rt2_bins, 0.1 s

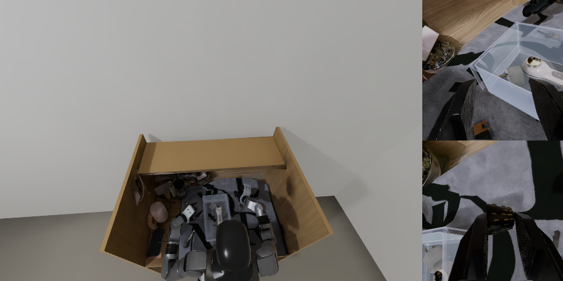R 400 -84 86, 68 34 -64, 1 -89 -46, 22. L 291 156 127, 67 -67 -32, -73 -66 -15, 50. Camera -93 65 1111, 69 2 -72, 1 -100 -2

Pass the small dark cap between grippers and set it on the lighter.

0 129 133 133 133 131 140 255 134 119 131 126 122 116 98
